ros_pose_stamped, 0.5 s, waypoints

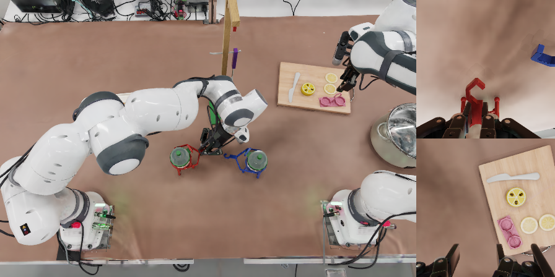R 415 -460 267, 0 1 -100, 92 -40 0, 50. L 228 60 51, -31 60 -73, -89 -46 0, 14. Camera -92 24 1045, 36 1 -93, 0 -100 -1
right_pose: {position: {x: 0.4152, y: -0.4600, z: 0.2667}, orientation: {x: -0.836, y: -0.548, z: -0.002, w: 0.002}}
right_gripper: {position: 0.0500}
left_pose: {position: {x: 0.2277, y: 0.0601, z: 0.0511}, orientation: {x: -0.795, y: 0.484, z: 0.312, w: 0.190}}
left_gripper: {position: 0.0137}

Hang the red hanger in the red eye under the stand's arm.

right_gripper: {position: 0.0499}
left_pose: {position: {x: 0.2325, y: 0.0512, z: 0.0684}, orientation: {x: -0.822, y: 0.499, z: 0.234, w: 0.142}}
left_gripper: {position: 0.0001}
